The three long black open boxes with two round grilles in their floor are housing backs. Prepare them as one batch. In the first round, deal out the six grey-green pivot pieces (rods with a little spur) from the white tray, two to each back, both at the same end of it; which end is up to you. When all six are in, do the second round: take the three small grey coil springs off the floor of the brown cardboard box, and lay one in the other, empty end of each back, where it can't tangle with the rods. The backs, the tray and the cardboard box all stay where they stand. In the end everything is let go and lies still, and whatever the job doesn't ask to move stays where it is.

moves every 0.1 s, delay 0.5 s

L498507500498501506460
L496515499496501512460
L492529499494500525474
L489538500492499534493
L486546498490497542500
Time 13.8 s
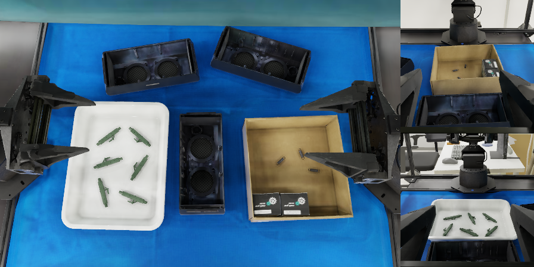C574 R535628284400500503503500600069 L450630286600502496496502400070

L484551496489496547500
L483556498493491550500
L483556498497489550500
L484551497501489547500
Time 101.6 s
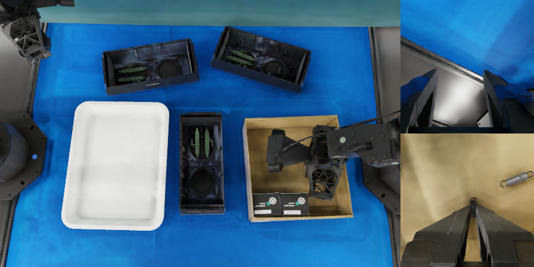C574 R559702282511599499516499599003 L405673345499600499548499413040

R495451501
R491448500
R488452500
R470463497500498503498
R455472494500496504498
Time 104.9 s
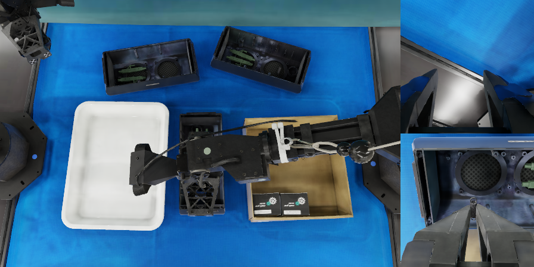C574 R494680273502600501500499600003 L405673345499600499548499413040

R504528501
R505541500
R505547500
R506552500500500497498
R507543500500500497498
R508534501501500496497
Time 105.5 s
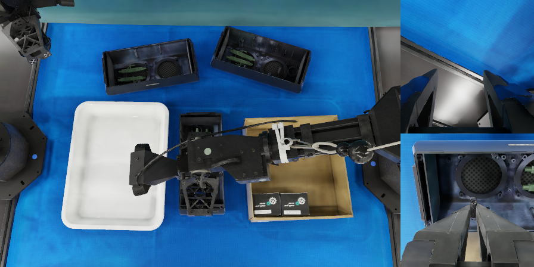C574 R494683273499600501500499600003 L405673345499600499548499413040

R506523501501500496497
R504517500500500496498
R504513500500501496498
R503511501500501497498
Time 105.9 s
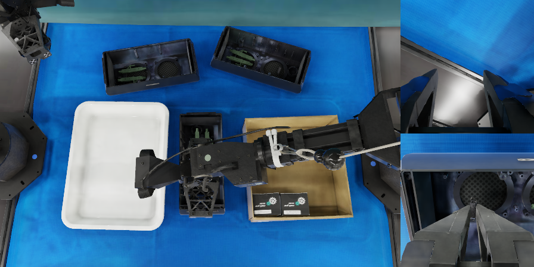C574 R493694273498600501500499600003 L405673345499600499548499413040

R503511501500501497514
R503510501500501498508
R503511501
R503510501
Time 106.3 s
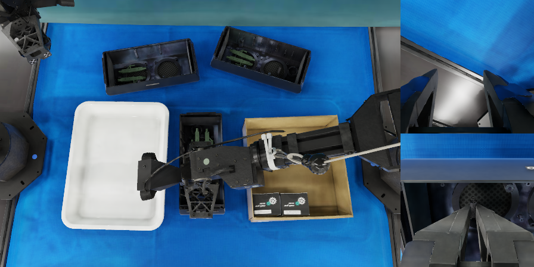C574 R493697273499600501499499600003 L405673345499600499548499413040

R503508501
R503505501
R502504501
R502503501
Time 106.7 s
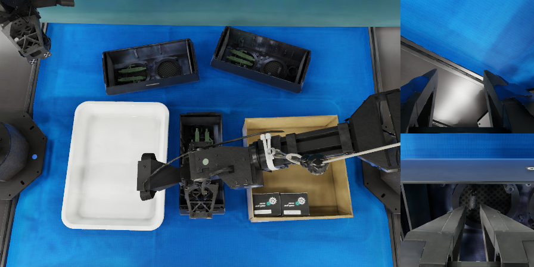C574 R493697273499600501499499600011 L405673345499600499548499413040

R502503500
R502502500
hold
hold
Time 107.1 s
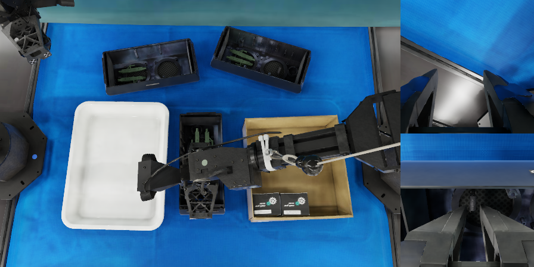C574 R493699273500600501499499600011 L405673345499600499548499413040

hold
hold
R500491500
R500481500
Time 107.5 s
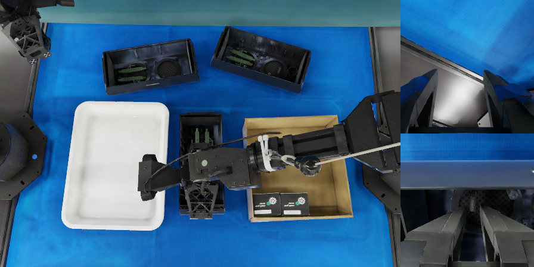C574 R494700273501600501500499600011 L405673345499600499548499413040

R499463500
R495444500
R502441504500505504500
R512449507500511503500
R534465515500524503511
R553479523500535502511
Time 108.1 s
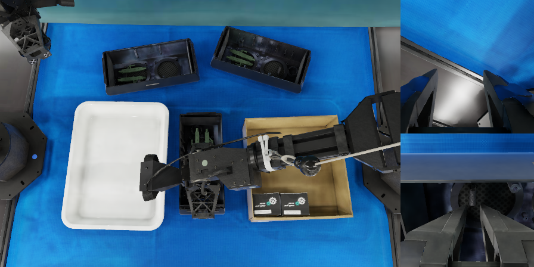C574 R496698273505600501500499600011 L405673345499600499548499413040

R565490528500542502507
R570496530501544502500
R572499530501545501500
R573501529501544501500
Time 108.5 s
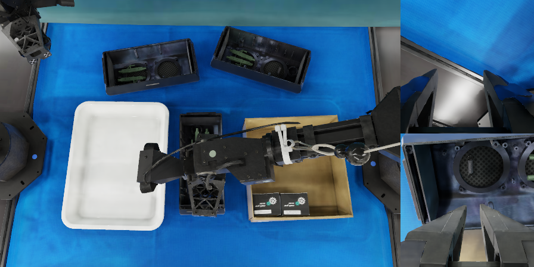C574 R501682274503600501514499599014 L405673345499600499548499413040

R569503528500541500500
R564504526500538500500
R549505519500529499500
R535504513500520499500
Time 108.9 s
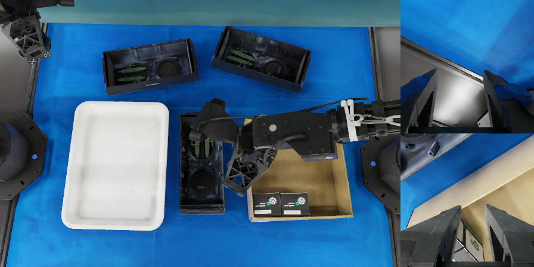C574 R525680284502600500565499576021 L405673345499600499548499413040

R519503507500510499500
R508503503500504499500
R503503501
R502503501
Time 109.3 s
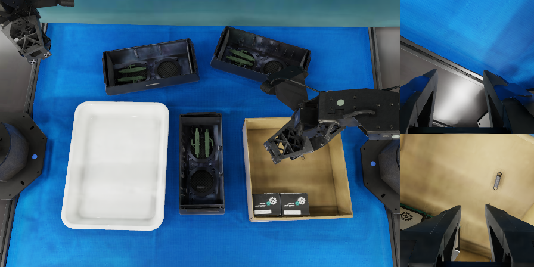C574 R547681293500600499593500536021 L405673345499600499548499413040

R501502501
R501502501
R501502501
R501502501
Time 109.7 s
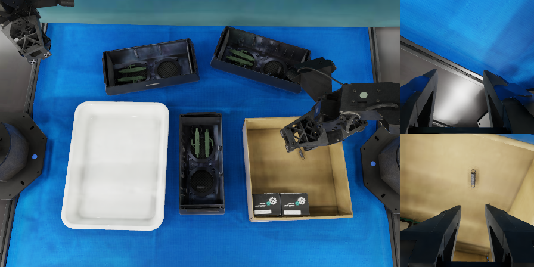C574 R551681294500600499596501528021 L405673345499600499548499413040

hold
hold
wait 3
R500506499
R501513498
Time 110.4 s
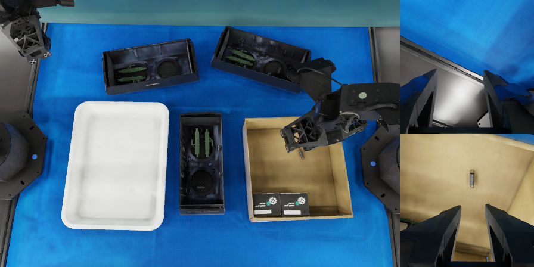C574 R551681294501600499596500528021 L405673345499600499548499413040

R502529495
R502540493
R501543494
R500541496
R500530497
R501521497
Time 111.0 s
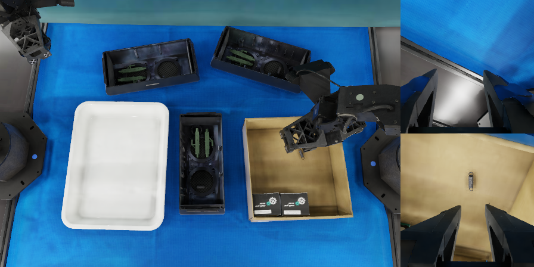C574 R552686294501600499596499527021 L405673345499600499548499413040

R501511497
R501504497
R501501497
R501501497
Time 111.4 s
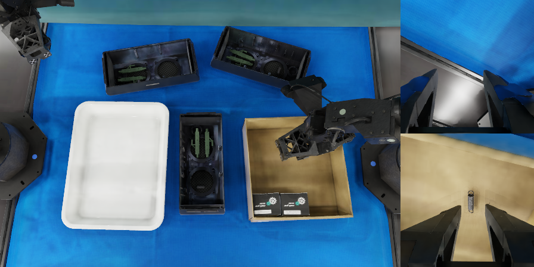C574 R552700293501600499596499527021 L405673345499600499548499413040

R501501497
R501501497
R501500497
hold
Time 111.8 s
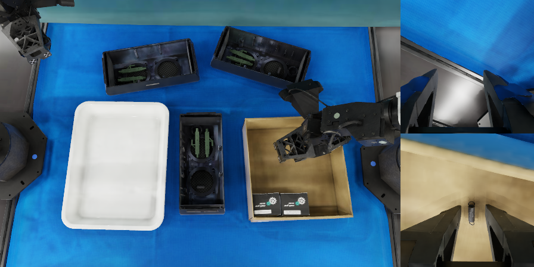C574 R552702293501600499596500527021 L405673345499600499548499413040

hold
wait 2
R500499500501500500478
R500499500501500500478
R500499500500500500490
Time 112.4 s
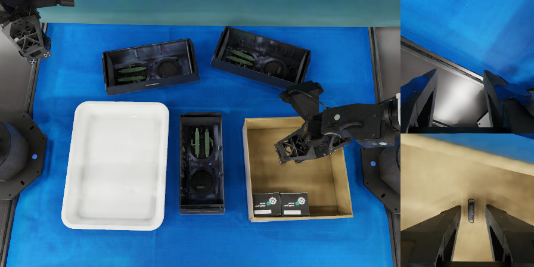C574 R552703293501600499596499528021 L405673345499600499548499413040

hold
hold
hold
R499491501
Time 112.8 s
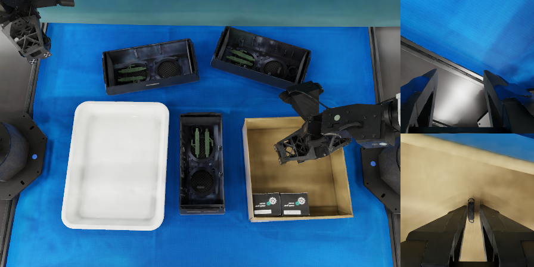C574 R552703292501600499596499528003 L405673345499600499548499413040

R500483501
R498464501
R495449502
R491447505
R487453508
R470465520501502502497
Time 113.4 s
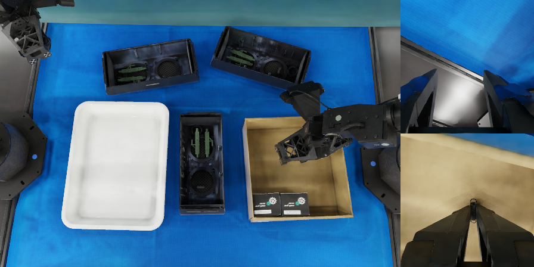C574 R553700292502600499596498528003 L405673345499600499548499413040

R455475530502503503497
R441486540502503503497
R435493545502503504497
R432496548502503504497
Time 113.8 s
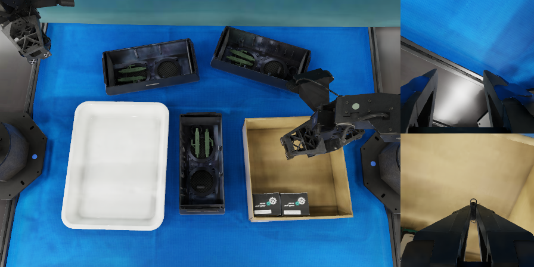C574 R552684293502600498596498528003 L405673345499600499548499413040

R431497548502503504497
R430497548502503504497
R430496548502502505497
R432496549502503505497
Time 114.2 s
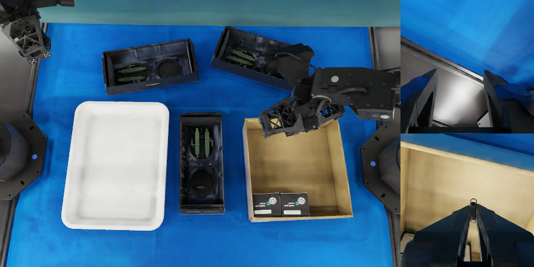C574 R535678304499600500597501525003 L405673345499600499548499413040

R432494549502503505497
R434493548502503505497
R437493546502502505497
R443492540502502505497
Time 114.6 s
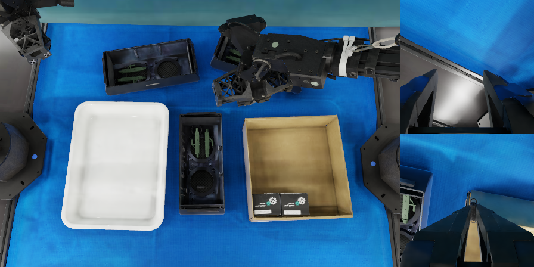C574 R512679320497600501598503522003 L405673345499600499548499413040

R450491536502502504497
R461489528502502504497
R471489523501502504497
R483487514502501504497
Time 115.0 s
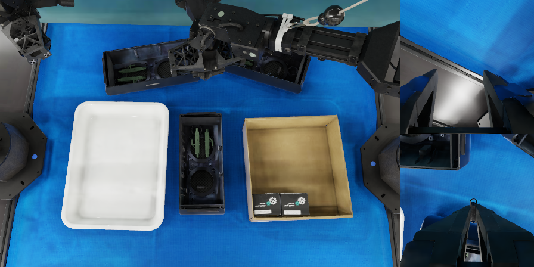C574 R490680336494600503598506519003 L405673345499600499548499413040

R493487509501501503497
R496486505502500504497
R497486504502500504497
R497486505502500504497
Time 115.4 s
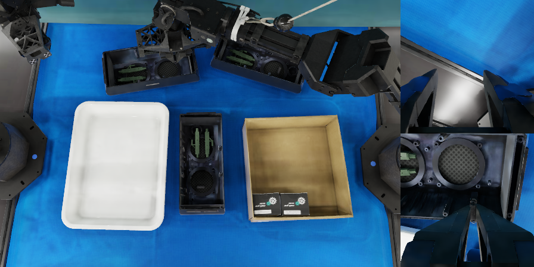C574 R476681346492600503598507517003 L405673345499600499548499413040

R498484505502500503497
R498484503501500503497
R498486503501500503497
R498490502
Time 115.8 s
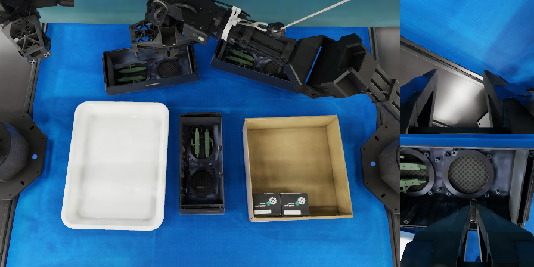C574 R474682347492600503598507517003 L405673345499600499548499413040

R498492501
R499494501
R499496500
hold
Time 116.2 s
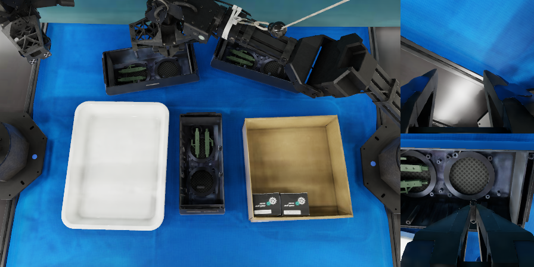C574 R474680348491600504598508517003 L405673345499600499548499413040

hold
hold
R500508499
R500516497
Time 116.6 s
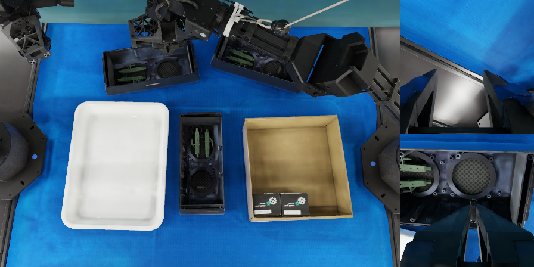C574 R474678348489599505598510517003 L405673345499600499548499413040

R501532496500501498497
R501545495499500497497
R502552496499500496497
R502554496498500496497
R504549495498500495497
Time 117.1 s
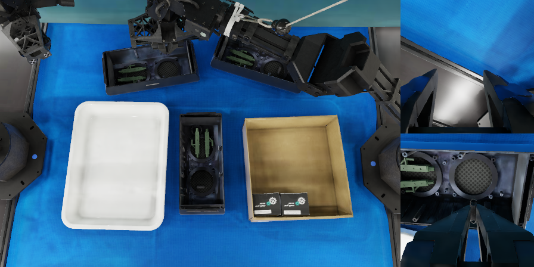C574 R473679348488599505598511517003 L405673345499600499548499413040

R505544494498500495497
R503531495498500496497
R501524496498500496497
R502520496498500496497
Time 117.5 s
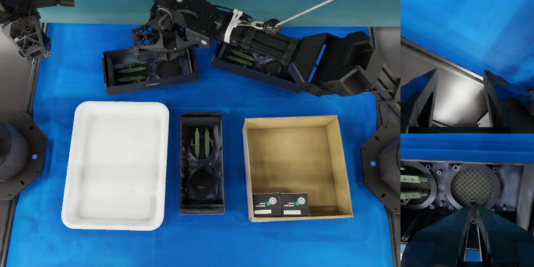C574 R473690349487599506598511517003 L405673345499600499548499413040

R501517496498500496497
R502516496499500497514
R502516496499500497508
R502516496499500497500
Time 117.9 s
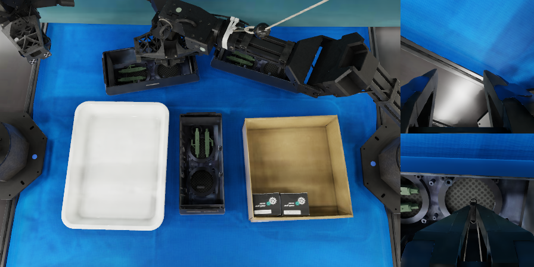C574 R473696349489599505598510517003 L405673345499600499548499413040

R503516495498500496500
R502513496499500497500
R500507496
R499502498
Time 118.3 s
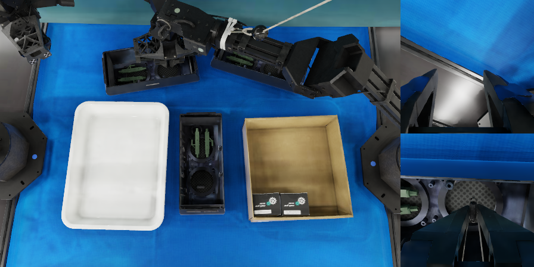C574 R472696349489599505598510517011 L405673345499600499548499413040

R500502499
R501502500
R501502501
hold
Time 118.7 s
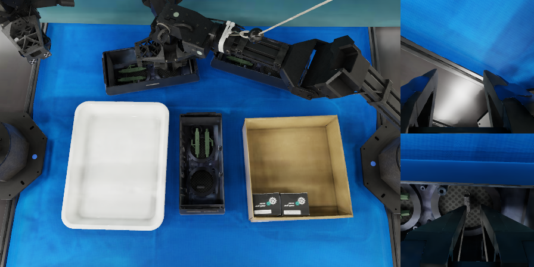C574 R473699348492600504598508517011 L405673345499600499548499413040

hold
R501492501
R501484501500500501500
R500465501501501502500
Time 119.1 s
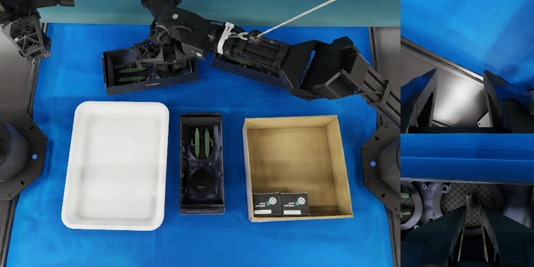C574 R473700347492600504598507517011 L405673345499600499548499413040

R498447502502501504500
R504437496502500506500
R512438489502500506500
R526451477501500504529
R536465467501500502529
R545473458500499501517
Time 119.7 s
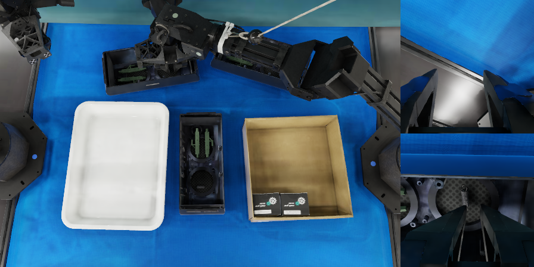C574 R474696347494600503599505516011 L405673345499600499548499413040

R551477453
R556480451
R558482450500500500500
R555484453
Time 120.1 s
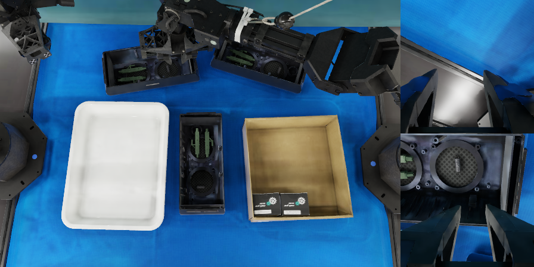C574 R482681341491599504598508515036 L405673345499600499548499413040

R552488456
R539492468
R529495478
R516499488
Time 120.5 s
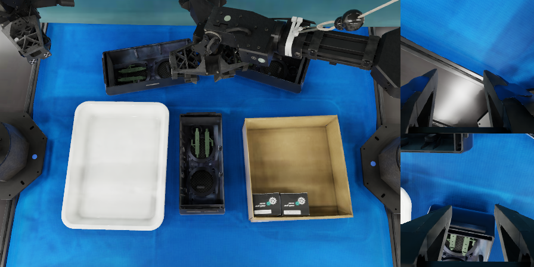C574 R500674324491599504598508516038 L405673345499600499548499413040

R508501495
R503502498
R502502499
R502502499
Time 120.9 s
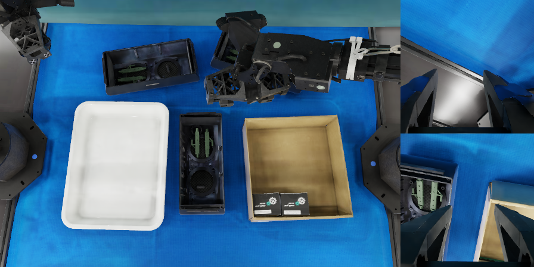C574 R515670312490599504598509516038 L405673345499600499548499413040

R502503499
R501501499
hold
hold
